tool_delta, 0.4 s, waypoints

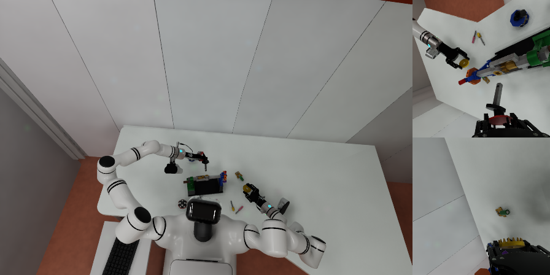R 266 1342 458, -54 34 77, -24 81 -53, 48. L 8 1196 575, 73 67 16, -68 67 29, 42. Camera 1423, 2 86 51, 100 -3 0

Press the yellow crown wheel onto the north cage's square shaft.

R467509508504494468455 L514501506501505490458
